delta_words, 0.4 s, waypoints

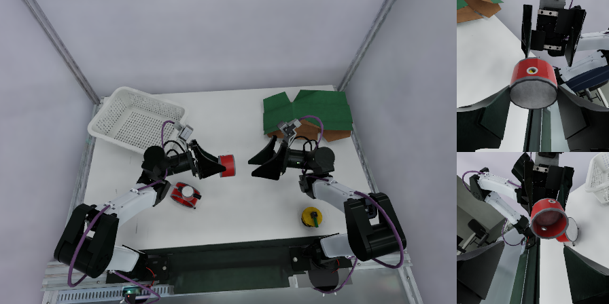R 78 714 342, -99 -12 6, -4 68 74, 91. L -24 726 355, 96 -6 28, 14 -75 -65, 68. Camera 959, 0 88 48, 100 0 0

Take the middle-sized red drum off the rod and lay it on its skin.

R down 1 tipaway 0 open 1 L right 8 up 14 near 18 tipaway 7 cw 5 tipright 3 close 41
